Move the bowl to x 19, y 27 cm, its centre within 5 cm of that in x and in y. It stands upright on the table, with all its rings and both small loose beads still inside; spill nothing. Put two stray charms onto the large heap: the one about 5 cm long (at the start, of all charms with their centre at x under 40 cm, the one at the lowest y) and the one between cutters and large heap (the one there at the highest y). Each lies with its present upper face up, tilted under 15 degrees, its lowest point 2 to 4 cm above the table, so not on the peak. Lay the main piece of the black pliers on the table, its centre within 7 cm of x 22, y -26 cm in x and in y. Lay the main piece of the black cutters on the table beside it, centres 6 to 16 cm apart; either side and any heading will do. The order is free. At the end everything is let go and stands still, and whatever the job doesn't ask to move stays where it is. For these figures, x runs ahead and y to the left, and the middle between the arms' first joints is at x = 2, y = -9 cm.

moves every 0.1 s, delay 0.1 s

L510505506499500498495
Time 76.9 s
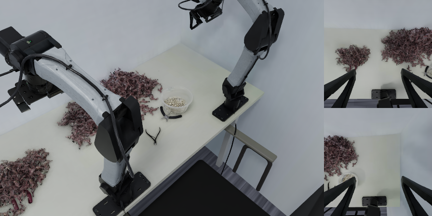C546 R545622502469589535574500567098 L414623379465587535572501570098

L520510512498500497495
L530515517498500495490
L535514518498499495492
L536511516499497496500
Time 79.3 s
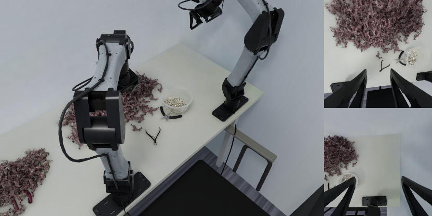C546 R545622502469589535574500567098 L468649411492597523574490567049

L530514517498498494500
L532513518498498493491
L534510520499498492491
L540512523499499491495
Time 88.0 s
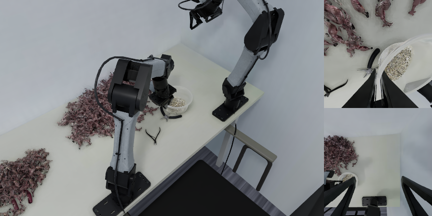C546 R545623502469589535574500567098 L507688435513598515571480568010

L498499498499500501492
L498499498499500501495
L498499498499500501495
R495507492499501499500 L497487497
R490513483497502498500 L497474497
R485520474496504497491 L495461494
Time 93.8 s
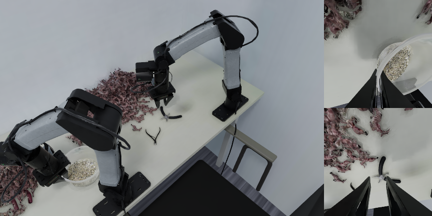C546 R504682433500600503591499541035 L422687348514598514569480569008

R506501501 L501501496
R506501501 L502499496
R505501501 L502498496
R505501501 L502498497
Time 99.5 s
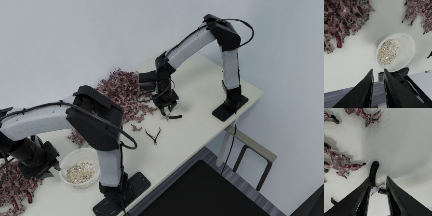C546 R509693434506600503591493541035 L419670345514598515570480568025

R489504500500501504500 L498502499
R489504499500501504500 L498502499
R489504499500501504500 L498502499
R489504499500501504500 L498502499
R489504499500501504500 L498502499
R489504499500501504500 L498501499
R489504499500501504500 L499501500
R489504499500501504500
R489504499500501505500
R489504499500501504500
R489504499500501504491
R489504499500501504491
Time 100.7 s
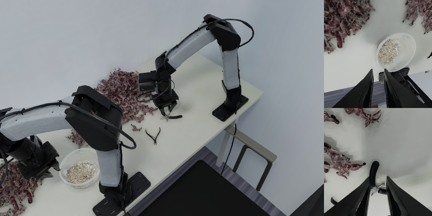C546 R509693434506600503591493541033 L419670345514598514570480568025

R490503500500501504482
R491503500500501503483
R493503500500501503486
R495503500500501502490
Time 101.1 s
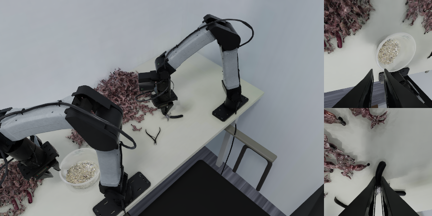C546 R507694433504600502591496541013 L419670345514598514570480568025

R496503501500501502490
R496503501500501502495
R496503500500500502495
R496495500500500502495 L507502509500501501500
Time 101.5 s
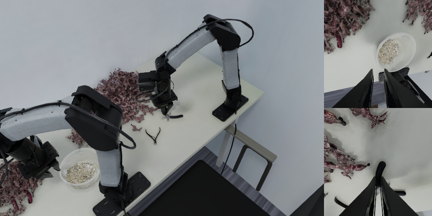C546 R507694433504600502591496541012 L419670345514598514570480568025

R496488501 L515503518499502502500
R497478501 L524504528499503503500
R497469501 L528504533498502504500
R496460501 L527503535498500506500
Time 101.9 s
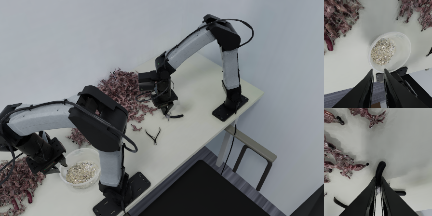C546 R508693433505600502591494541012 L425671350516598512574480564025

R494464501500500504490 L516503524499497505500
R499462505500500504490 L516505523499496505505
R504462510500500503490 L517506526499496506505
R506458514500501503490 L524506533500499506500
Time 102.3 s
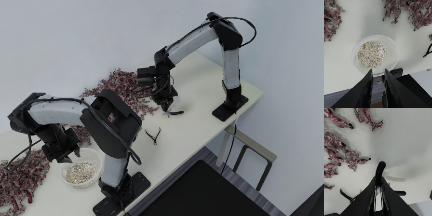C546 R508687434506600502591494541012 L432671359515599509577483561028

R503462513500500504490 L517504526501497506500
R507471517500500504490 L515504526501496506500
R513480521500499504490 L517506529500496506500
R518486527500499503490 L523507535500498506500
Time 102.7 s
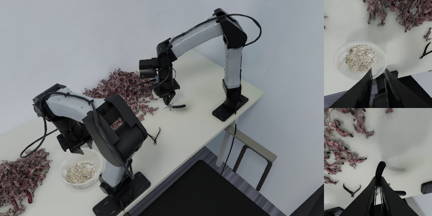C546 R510681438505600502592494539012 L440672368512599507580486558029

R516489521500499503490 L517505527501496505500
R515491520501498503490 L515505527501494506500
R515493521501497503490 L517506530501495506500
R518494526501498504490 L521507536501498506500
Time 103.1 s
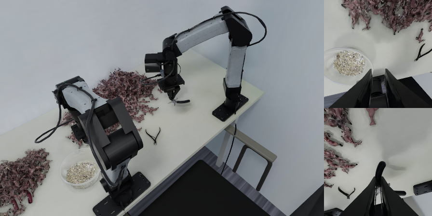C546 R516681444506600502593494537012 L448673377510599504583490555029

R512493522501498505490 L515507530501496505500
R508495519501497506490 L512505532502495505506
R505499518501497506490 L514502537503496506506
R506503521501497506490 L519501544504498506500
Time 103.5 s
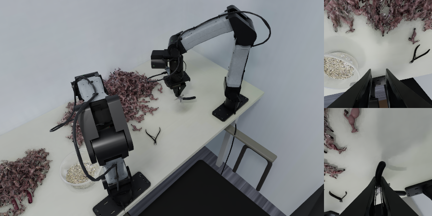C546 R523682450508600501593492537012 L456676384508600500585493552033

R500500518502498507490 L513501537505497505500
R495501514502497509490 L514501536505496505500
R492503511502497509490 L516501538504497506500
R493507511502498509490 L522502545504499506500
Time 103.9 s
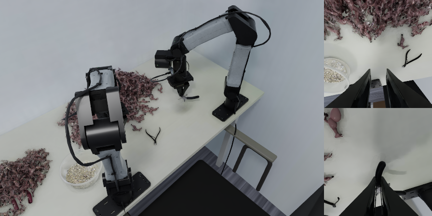C546 R527685454510600500592491537012 L462677393505600498586496550034

R491504510502498509490 L517502537504499505500
R488504508502498509490 L513506532504497504500
R487503507503498509490 L510508528504497504500
R488504506502498508490 L511510529505498504500
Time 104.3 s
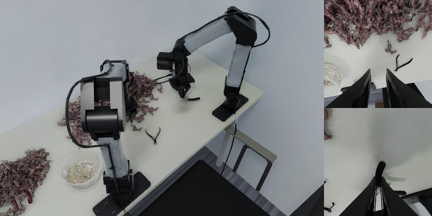C546 R528689456509600500592492538012 L469678402502600497588500548034

R489503506502499507490 L511510527505499503500
R488502507502499507490 L509507525505498503500
R488501506502499506490 L505504521506498503500
R490502506502499505490 L503505518506498502500
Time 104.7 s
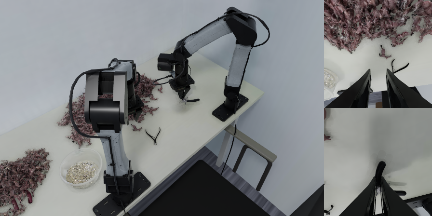C546 R527691456507600501592494538012 L472682406501600496588501547034

R491503506502499505490 L502506515505498502500
R492504506502499504490 L502509514505499502500
R492504506502499504490 L502510513504499502500
R491504506502499505490 L502510512504499502500
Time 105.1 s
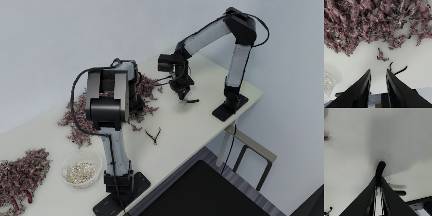C546 R527692456506600501592494538012 L473683409500600497588501547034

R491503506502499505490 L502511510504499502500
R491501506502500505490 L501509508504499502500
R491500506502500504490 L501507507503498502500
R491500506502500504490 L500507504502498502500
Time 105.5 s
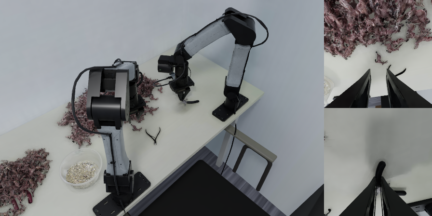C546 R527693456506600501592494538012 L473684411500600499588501547034

R491500506502500504490 L500506503
R491500506502500504490 L500506503
R491500506502500504490 L500506503
R491500506502500504490 L500506503
R492500505501499504490 L500506503
R493500505501499503490 L500506503
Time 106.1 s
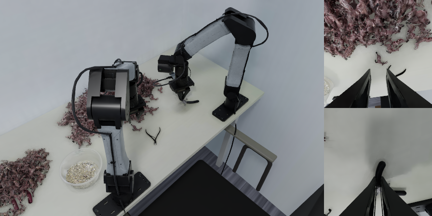C546 R527693456506600501592494538012 L473685411500600499588501547034

R493500505501499503490 L501505503
R493500504501499503490 L500504502
R494500504501500503490 L500502501
R494500503501500503490
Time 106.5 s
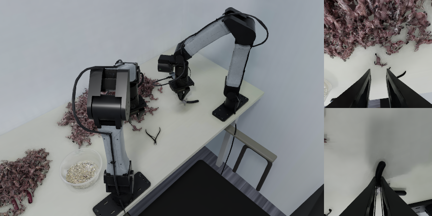C546 R527693457505600501592495538012 L474686411499600500588501548034

R494500503501499503490
R494500503501499503490
R494500503
R495500503
R495500503
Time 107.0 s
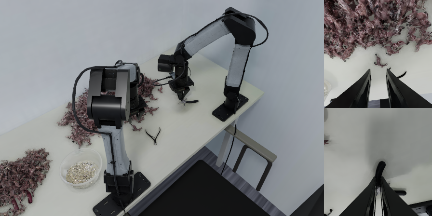C546 R527693457505600501592495538012 L473686411498600500588502548034

R495500502
R495500502
R495500502
R495500502
R495500502501499502517 L500503500
R496500502501499502517 L499507499
R498499501501500501514 L498513499500501500505
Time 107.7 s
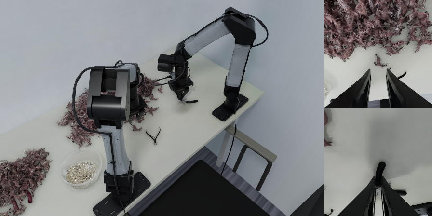C546 R526694457503600501592497538020 L473687411498600500588502548034

R500499501 L498517499501502500505
R501490500 L498520501
R501482500 L497520502
R501474500 L498516505
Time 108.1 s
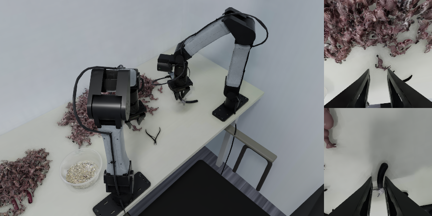C546 R525694458502600502592498539027 L473692409498600499588502548038

R501469500 L498512506
R502468500 L498508506
R505470499 L498506504
R507474499 L497506502
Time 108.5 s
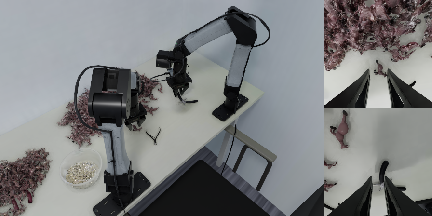C546 R523689458501600502592498539027 L473695410498600500588501548038

R507478499 L497504501
R507479499 L497505501
R506478499 L498505501
R505477500 L497506500
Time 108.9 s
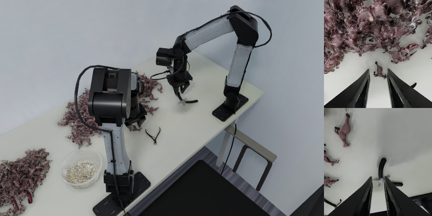C546 R524686458502600502592497539027 L473696411498600501588501548038

R504476500 L497506500
R504479500 L497504501
R505482500 L498503501
R505484499 L498503501
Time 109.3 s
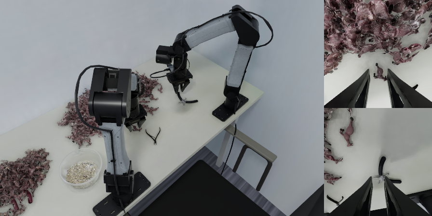C546 R524683458502600502592497539027 L473697410498600501588501548038

R505485500 L497503501
R504485500 L497503501
R503485500 L497503501
R503485500 L497503501
R503485500 L498503501
R503485500 L497503501
R503485500 L497503501
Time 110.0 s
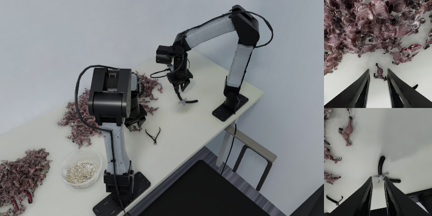C546 R524683458503600502592497539027 L473697410498600501588501548038

R503487500 L498503501
R504493500 L498502501
R504498500 L497503501
R503500500 L497503501
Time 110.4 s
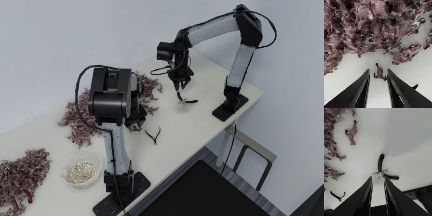C546 R525680458501600502592498539027 L473697410498600501588501548038

L497503501
L498503501
L498503501
L497503501
